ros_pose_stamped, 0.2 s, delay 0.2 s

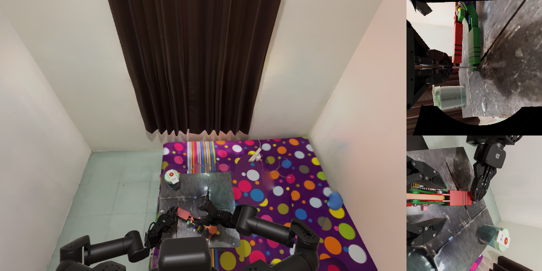R 396 -44 124, 34 66 -67, 89 -45 1, 61. L 434 96 80, 80 -36 -48, 42 91 0, 7. Camera -40 -46 1335, 65 -2 -76, 0 -100 2
right_pose: {position: {x: 0.3961, y: -0.0444, z: 0.1242}, orientation: {x: -0.776, y: -0.481, z: -0.349, w: 0.211}}
right_gripper: {position: 0.0614}
left_pose: {position: {x: 0.4338, y: 0.0957, z: 0.0801}, orientation: {x: 0.184, y: 0.840, z: -0.108, w: 0.498}}
left_gripper: {position: 0.0068}

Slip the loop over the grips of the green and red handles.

right_pose: {position: {x: 0.3962, y: -0.0442, z: 0.1245}, orientation: {x: -0.776, y: -0.481, z: -0.350, w: 0.212}}
right_gripper: {position: 0.0623}
left_pose: {position: {x: 0.4331, y: 0.0942, z: 0.0800}, orientation: {x: 0.185, y: 0.840, z: -0.109, w: 0.497}}
left_gripper: {position: 0.0184}
